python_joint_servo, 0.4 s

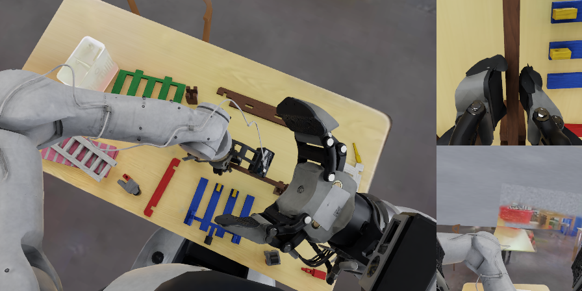R joints 27 -32 -8 -135 3 -6 -30, 266 37 654, 5 86 50, 98 -14 15, 119. L joints 4 -55 16 -101 24 -20 -51, 353 71 92, 0 -27 -96, -100 1 0, 11. Camera 204 42 920, 22 9 -97, 39 -92 0
right.servo_j([0.466, -0.566, -0.148, -2.354, 0.056, -0.105, -0.527])
right.gripper.move(0.119)
left.servo_j([0.074, -0.952, 0.275, -1.757, 0.423, -0.355, -0.893])
left.gripper.move(0.011)

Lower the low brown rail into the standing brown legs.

right.servo_j([0.517, -0.514, -0.224, -2.326, -0.443, -0.381, -0.451])
right.gripper.move(0.120)
left.gripper.move(0.000)
